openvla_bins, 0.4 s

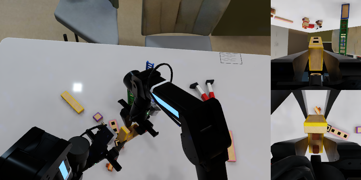R -13 143 882, -24 71 66, -66 -62 42, 31. L -50 165 856, 71 -31 64, -65 -63 42, 31. Camera 1023, 1 -50 -86

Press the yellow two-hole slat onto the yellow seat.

132 127 131 130 131 127 0 125 130 125 123 124 117 0
